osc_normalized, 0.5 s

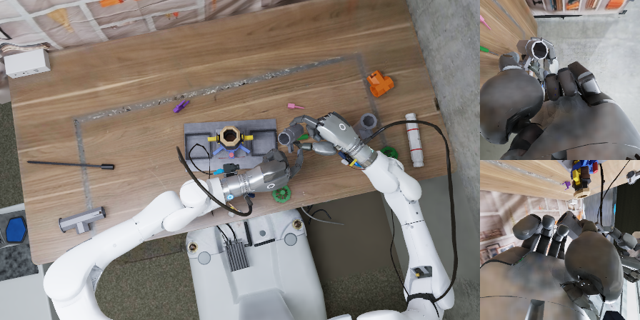R 517 -188 253, 27 82 -50, -91 6 -40, 37, tips -51 -135 240, -50 -186 240, -11 -127 172, 11 -127 167, 23 -134 139. L 468 -140 297, 82 -44 -35, -25 -85 47, 61, tips -80 130 220, -81 206 221, -32 148 127, -13 151 125, 2 166 111. Camera 290 20 1384, 16 -3 -99, -21 -98 0

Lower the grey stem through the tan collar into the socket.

[-0.001, 0.000, -0.002, 0.003, 0.000, -0.002, 1.00, 0.000, 0.000, 0.000, 0.000, 0.000, 0.000, 0.000, 0.000, 0.000, 0.000, 0.000, 0.000, 0.000, 0.000, 0.000, 0.101, -0.051, -0.033, -0.010, 0.014, -0.015, -0.27, 0.000, 0.000, 0.000, 0.000, 0.000, 0.000, 0.000, 0.000, 0.000, 0.000, 0.000, 0.000, 0.000, 0.000, 0.000]
